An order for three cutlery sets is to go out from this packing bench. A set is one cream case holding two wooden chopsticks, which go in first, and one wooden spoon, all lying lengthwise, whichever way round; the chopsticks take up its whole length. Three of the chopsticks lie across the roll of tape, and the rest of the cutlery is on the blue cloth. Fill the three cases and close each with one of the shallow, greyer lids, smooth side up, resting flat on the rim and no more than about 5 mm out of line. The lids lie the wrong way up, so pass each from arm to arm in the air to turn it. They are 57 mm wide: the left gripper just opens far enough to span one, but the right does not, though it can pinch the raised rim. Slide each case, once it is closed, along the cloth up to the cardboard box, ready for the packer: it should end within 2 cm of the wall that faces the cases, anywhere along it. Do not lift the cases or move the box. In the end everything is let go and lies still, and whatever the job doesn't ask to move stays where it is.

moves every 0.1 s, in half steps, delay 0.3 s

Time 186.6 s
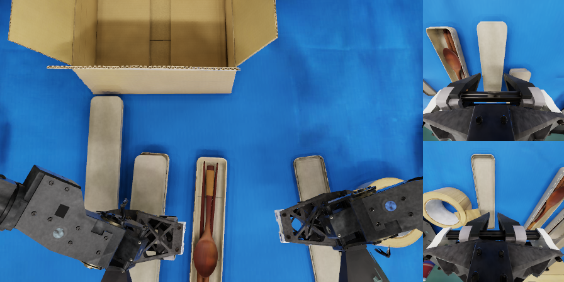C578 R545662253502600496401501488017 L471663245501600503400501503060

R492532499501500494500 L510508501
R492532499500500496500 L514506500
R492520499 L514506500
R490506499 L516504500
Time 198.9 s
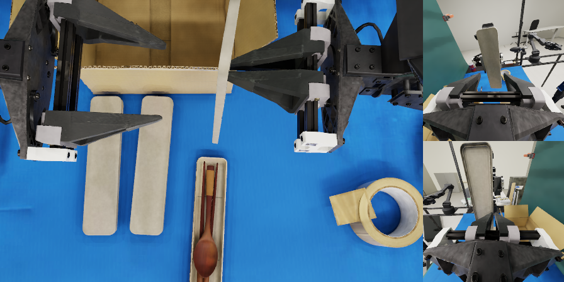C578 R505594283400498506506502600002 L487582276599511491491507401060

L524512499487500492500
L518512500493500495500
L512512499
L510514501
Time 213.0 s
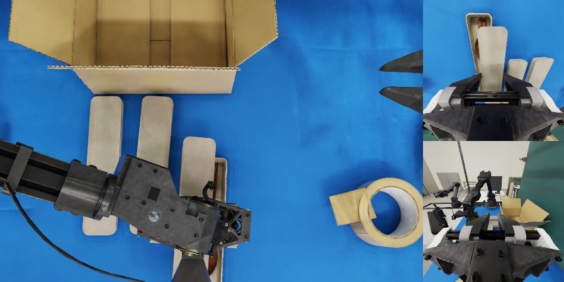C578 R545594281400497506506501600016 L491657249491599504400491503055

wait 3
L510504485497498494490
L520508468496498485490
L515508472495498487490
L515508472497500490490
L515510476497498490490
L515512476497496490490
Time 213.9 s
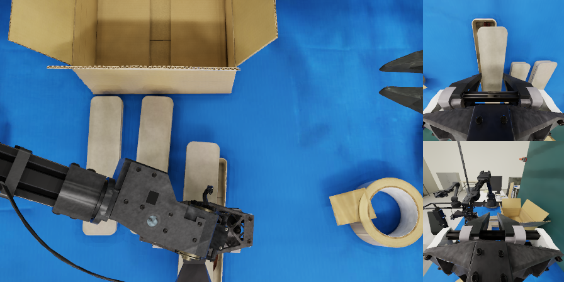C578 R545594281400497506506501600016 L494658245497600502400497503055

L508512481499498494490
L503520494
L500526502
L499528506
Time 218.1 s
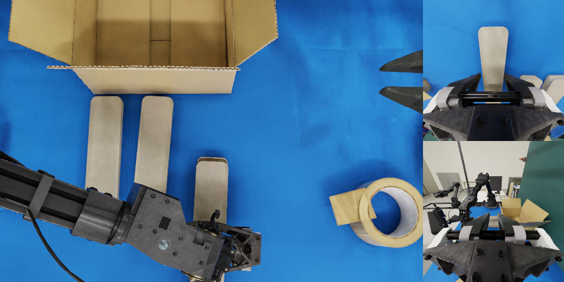C578 R545594281400497506506501600016 L498665240501600501400501502060

L506498501
hold
hold
hold
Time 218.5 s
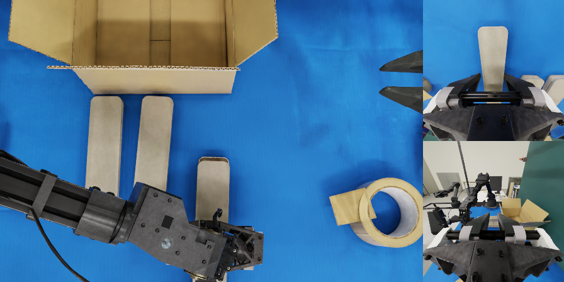C578 R545594281400497506506501600016 L499665241501600501400501502060

hold
L498500500500500500485
L500504498500500500485
L498504500500500500491
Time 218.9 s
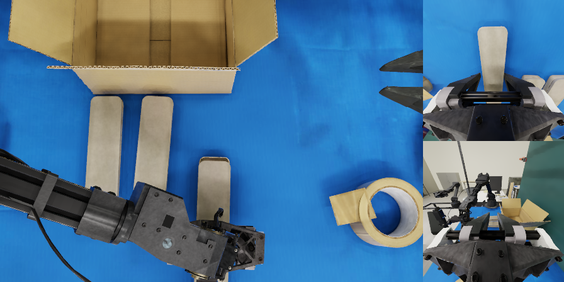C578 R545594281400497506506501600016 L499665241502600501400502502060

L498504500500500502492
L498504500500500500492
L498506500
L498510500
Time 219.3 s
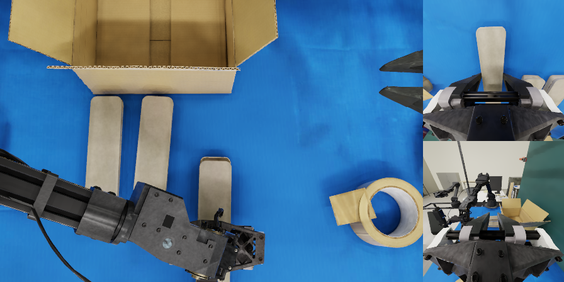C578 R545594281400497506506501600016 L499665241502600501400502502055

L497510510
L496508518
L494506538
L491504557
L490504571
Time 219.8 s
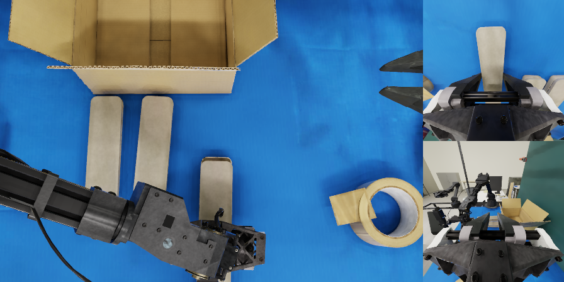C578 R545594281400497506506501600016 L500665241503600501400503503055

L490502571
L488502569
L487498565
L487494563
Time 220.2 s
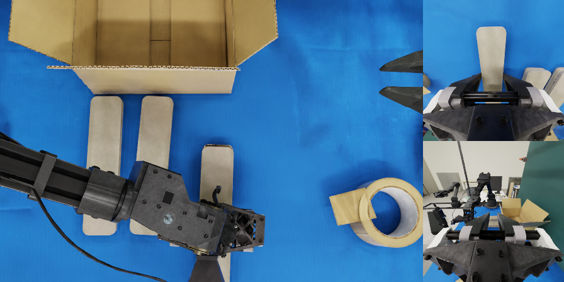C578 R545594281400497506506501600016 L499665250503600500400503503055

L487494559
L491498541
L490500533
L489498529
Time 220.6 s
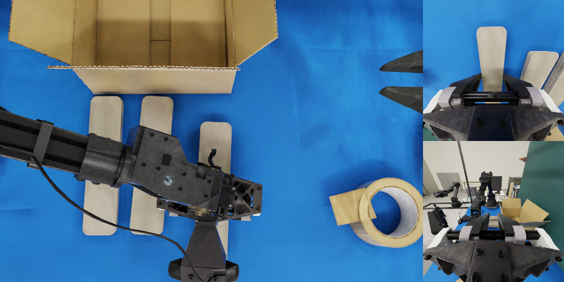C578 R545594281400497506506501600016 L498665260502600501400502503055

L489500529
L491502529
L490504519
L488504517
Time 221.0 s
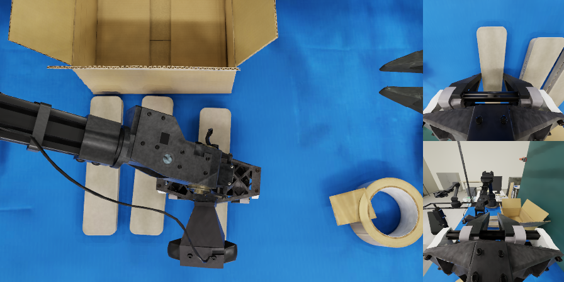C578 R545594281400497506506501600016 L498665265502600501400502503055

L488502517
L487502523
L487502525
L488502521
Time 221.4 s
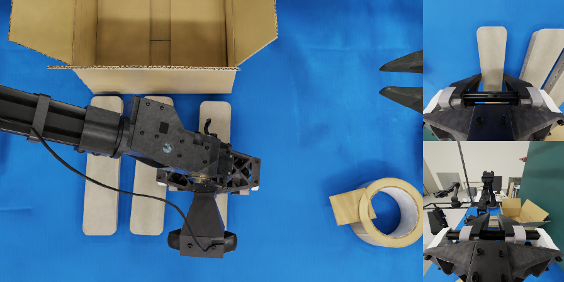C578 R545594281400497506506501600016 L498666267503600501400503503055

L490500515
L489504507
L489506505
L490504503
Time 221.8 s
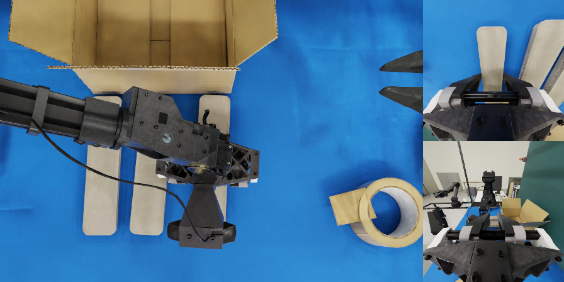C578 R545594281400497506506501600016 L498666270502600501400502503055

L500500500
L500500500500500500490
hold
hold
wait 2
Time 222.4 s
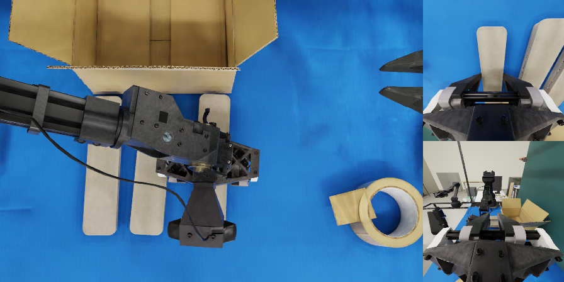C578 R545594281400497506506501600016 L498665270502600501400502503055

hold
hold
L496502500
hold
L498500500500500500514
L498502500500500500508
L498502502500500500506
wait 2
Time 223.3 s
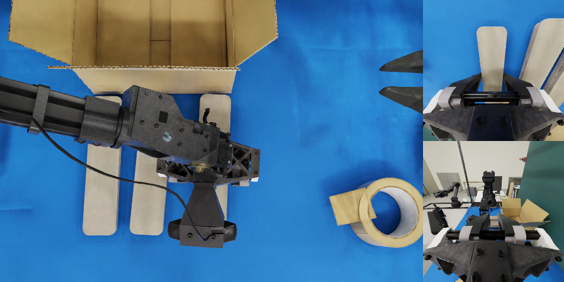C578 R545594281400497506506501600016 L499665270503600501400503503060

hold
hold
hold
L500478500
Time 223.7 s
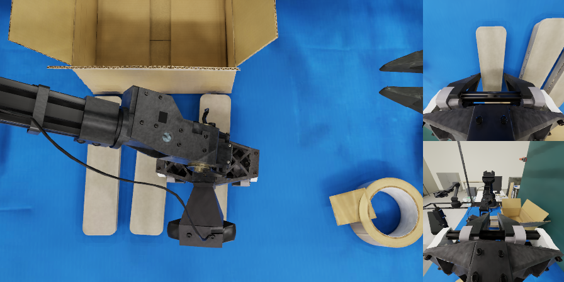C578 R545594281400497506506501600016 L498666270503600501400503503060

L500460500500500496500
L502444500499500494500
L502436498499500492500
L478424481498498496500
L454412463500498500500
L437428451500498504500
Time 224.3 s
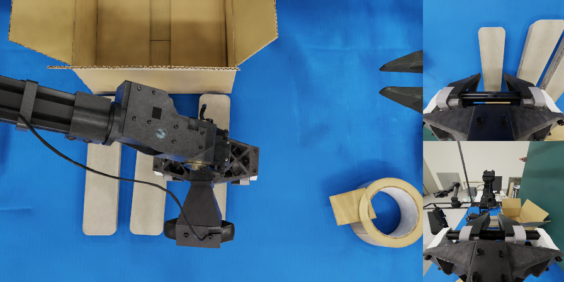C578 R545594281400497506506501600016 L498659270504600501400504503060

L428454441501502506500
L426470447501500506500
L446480462
L446480464502500504500
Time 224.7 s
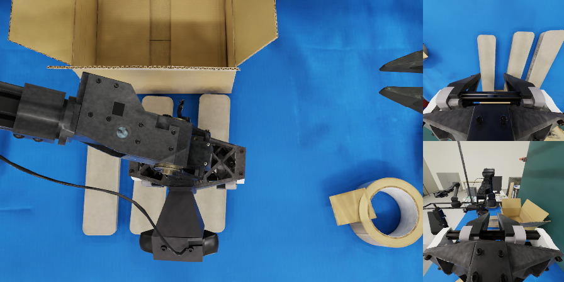C578 R545594281400497506506501600016 L489647265503600501400503501060

L436482460501500506500
L431478456501500506500
L444484461499500506500
L454486466
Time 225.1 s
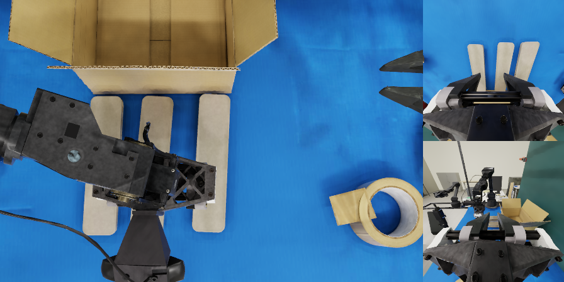C578 R545594281400497506506501600016 L479643259500600502400500499060

L457490473501500506500
L463488474
L467492474
L472494481
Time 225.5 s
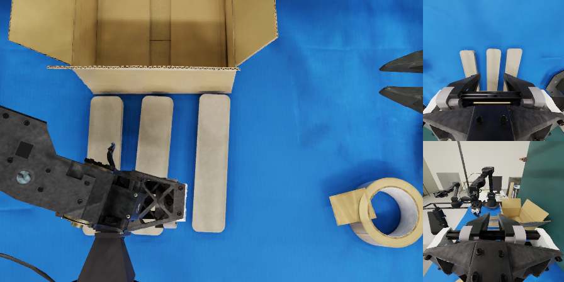C578 R545594281400497506506501600016 L470640254498600502400498499060

L476498483500500504500
L480498484
L482498484
L482498484
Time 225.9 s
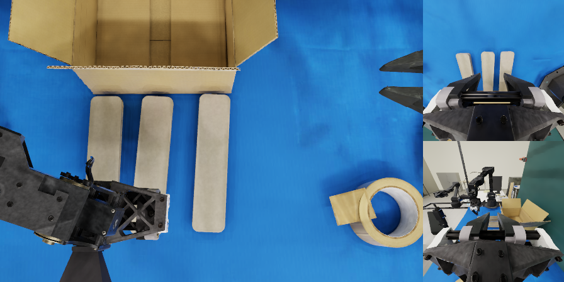C578 R545594281400497506506501600016 L466638251497600502400497499060

L482498484
L483500486
L489502489
L493502491
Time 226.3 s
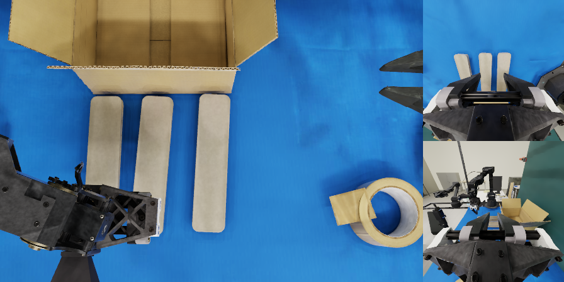C578 R545594281400497506506501600016 L463637250497600502400497499060

L495504491
L495504491
L497504492
L499504494
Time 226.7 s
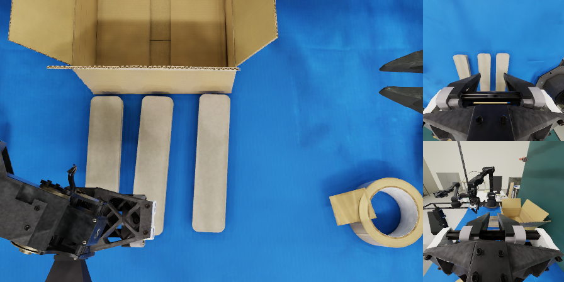C578 R545594281400497506506501600016 L462637249497600502400497499060

L500504500
hold
hold
hold
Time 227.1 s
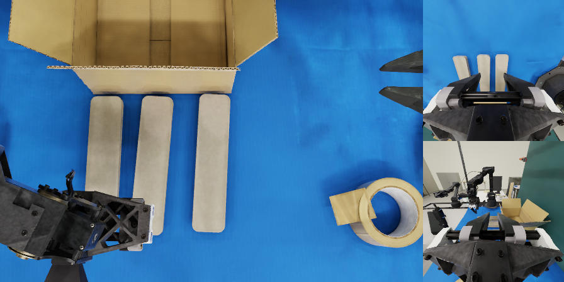C578 R545594281400497506506501600016 L462637249496600502400496499060

hold
hold
hold
hold
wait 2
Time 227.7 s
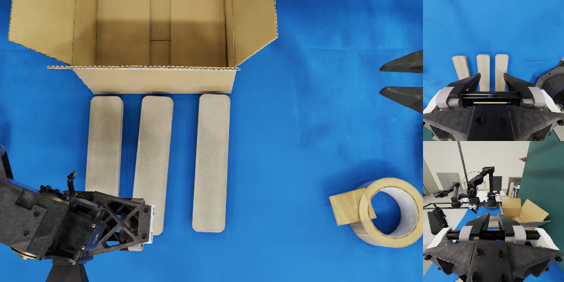C578 R545594281400497506506501600016 L462637249496600502400496499060

hold
hold
hold
hold
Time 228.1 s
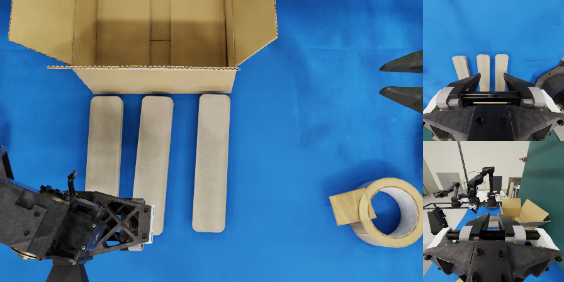C578 R545594281400497506506501600016 L462637249496600502400496499060

hold
hold
hold
hold
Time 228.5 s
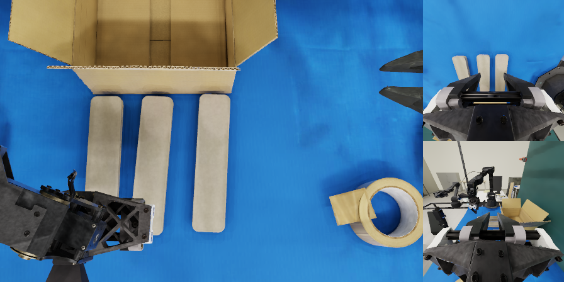C578 R545594281400497506506501600016 L462637249496600502400496499060

done
